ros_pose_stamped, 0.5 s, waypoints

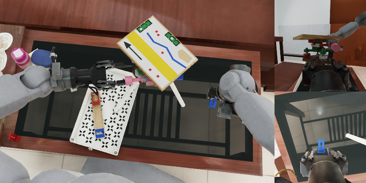R 535 -143 49, 15 3 -99, -20 98 0, 41. L 419 162 262, 53 -85 -6, -85 -53 2, 48. Camera 120 -5 1193, 26 12 -96, 43 -90 0
right_pose: {position: {x: 0.5346, y: -0.1426, z: 0.0485}, orientation: {x: -0.100, y: 0.992, z: 0.007, w: 0.075}}
right_gripper: {position: 0.0405}
left_pose: {position: {x: 0.4185, y: 0.1619, z: 0.2619}, orientation: {x: 0.640, y: -0.346, z: 0.596, w: 0.339}}
left_gripper: {position: 0.0477}

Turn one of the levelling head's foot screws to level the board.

right_gripper: {position: 0.0416}
left_pose: {position: {x: 0.4349, y: 0.1318, z: 0.2604}, orientation: {x: 0.641, y: -0.343, z: 0.598, w: 0.338}}
left_gripper: {position: 0.0483}
